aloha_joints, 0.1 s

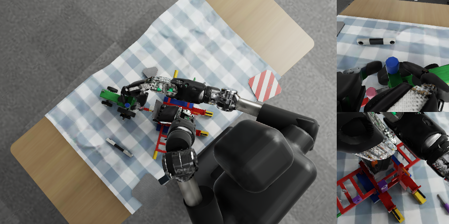R joints -92 -6 17 -33 13 23 33, 500 140 134, -15 85 -51, 98 17 0, 30, tips 16 23 145, -1 78 139, -2 40 81, -17 39 79, -33 39 78. L joints -148 15 -139 -95 136 41 38, 350 44 99, 1 -4 -100, 97 25 0, 29, tips 6 25 146, 20 79 137, 14 40 79, 28 40 75, 44 41 72. Camera 292 112 1104, 7 -7 -99, -70 -72 0
[-2.576, 0.262, -2.425, -1.665, 2.381, 0.721, 0.659, 0.31, 0.006, 0.025, 0.146, 0.020, 0.079, 0.137, 0.014, 0.040, 0.079, 0.028, 0.040, 0.075, 0.044, 0.041, 0.072, -1.607, -0.101, 0.297, -0.577, 0.219, 0.409, 0.578, 0.31, 0.016, 0.023, 0.145, -0.001, 0.078, 0.139, -0.002, 0.040, 0.081, -0.017, 0.039, 0.079, -0.033, 0.039, 0.078]

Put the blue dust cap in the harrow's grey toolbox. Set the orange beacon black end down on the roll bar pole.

[-2.561, 0.254, -2.429, -1.658, 2.382, 0.713, 0.665, 0.27, 0.006, 0.024, 0.146, 0.021, 0.079, 0.137, 0.014, 0.040, 0.079, 0.028, 0.040, 0.075, 0.044, 0.041, 0.072, -1.607, -0.101, 0.297, -0.577, 0.220, 0.409, 0.578, 0.27, 0.016, 0.022, 0.146, -0.001, 0.078, 0.139, -0.002, 0.040, 0.081, -0.017, 0.039, 0.079, -0.033, 0.039, 0.078]
